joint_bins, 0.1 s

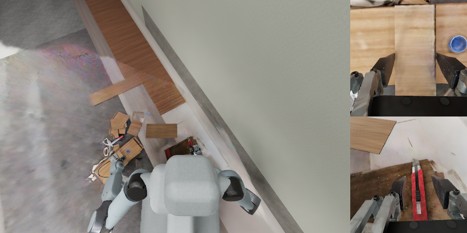R joints -86 56 -11 99 27 -8 23, 291 -115 85, 68 23 -70, 32 -95 1, 41. L joints 113 -53 -46 -97 -78 24 -29, 152 544 79, 28 26 -92, 68 -74 0, 62. Camera 67 48 1481, 34 0 -94, 1 -100 0

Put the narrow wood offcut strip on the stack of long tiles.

128 128 128 128 128 128 128 103 123 128 133 136 131 126 132 123
